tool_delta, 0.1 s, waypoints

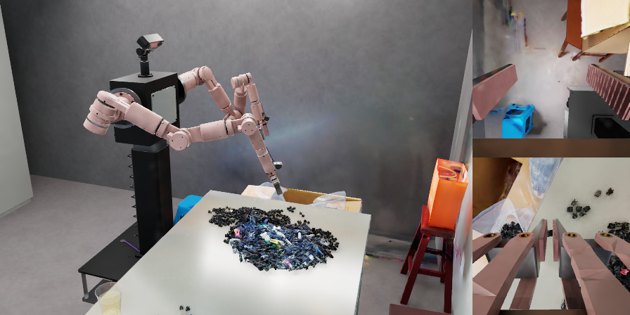R 176 753 1668, 40 92 5, 11 0 -99, 7. L 156 715 2264, 28 95 -11, -32 -2 -95, 81. Camera 821, 0 34 94, 100 0 0

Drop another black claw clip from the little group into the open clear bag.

R500458496501501498493
